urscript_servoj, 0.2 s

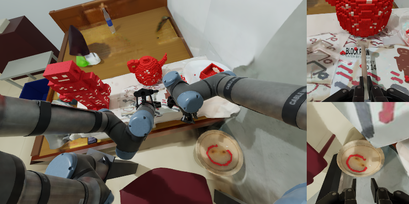R joints 127 -56 96 -106 -106 -29, 379 -42 -16, -17 -46 -87, 94 -35 1, 29. L joints -114 -103 -148 12 117 -37, 394 213 57, 61 22 -76, 35 -94 1, 10. Camera 121 27 654, 42 25 -88, 27 -95 -14
servoj([2.2093, -0.9702, 1.6838, -1.8424, -1.8417, -0.5138]) # right
rq_move(170) # right
servoj([-1.9821, -1.7959, -2.5770, 0.2040, 2.0345, -0.6487]) # left
rq_move(226) # left

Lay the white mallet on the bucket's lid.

servoj([2.1871, -0.9478, 1.5808, -1.7242, -1.7657, -0.3579]) # right
rq_move(169) # right
servoj([-1.9617, -1.8080, -2.6050, 0.2929, 1.9663, -0.5215]) # left
rq_move(255) # left
